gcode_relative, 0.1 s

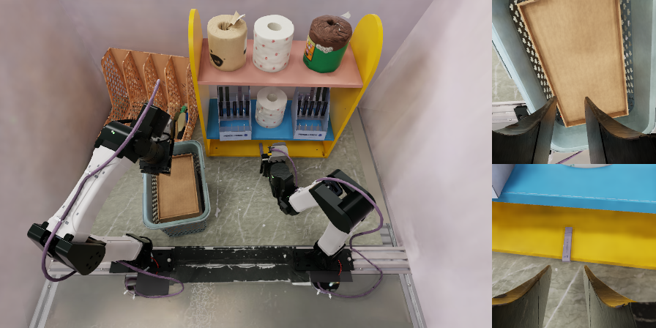R 365 -127 86, 98 14 -16, 13 -99 -3, 35. L 214 213 246, 38 -5 -92, -8 -100 2, 30. Camera -178 -8 951, 51 -3 -86, -1 -100 3

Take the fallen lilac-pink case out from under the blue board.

T1 G91 G1 X2.0 Y0.4 Z-2.2 A-0.3 B0.2 C-0.2 S35.1
T2 G91 G1 X0.0 Y0.0 Z0.0 A0.0 B0.0 C0.0 S30.4
